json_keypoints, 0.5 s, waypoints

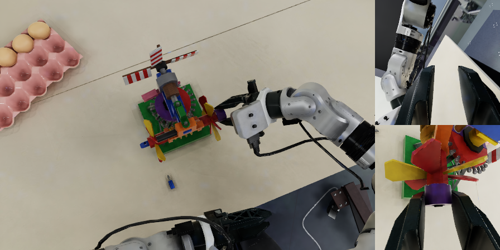R 336 -88 110, 31 73 -61, 87 5 49, 24. L 127 -70 190, -9 -99 -14, -51 17 -85, 24. Camera 141 53 829, 26 -9 -96, -33 -94 0
{"right": {"points": [299.8, -175.6, 182.8, 317.5, -88.5, 99.2, 355.5, -86.5, 120.8]}, "left": {"points": [137.8, 48.1, 207.3, 116.0, -66.6, 172.1, 138.1, -73.9, 208.9]}}

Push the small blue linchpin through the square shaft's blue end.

{"right": {"points": [299.8, -175.5, 182.9, 327.9, -87.9, 105.1, 345.3, -87.0, 115.0]}, "left": {"points": [143.1, 45.6, 185.6, 136.1, -34.9, 94.4, 144.2, -61.2, 126.9]}}
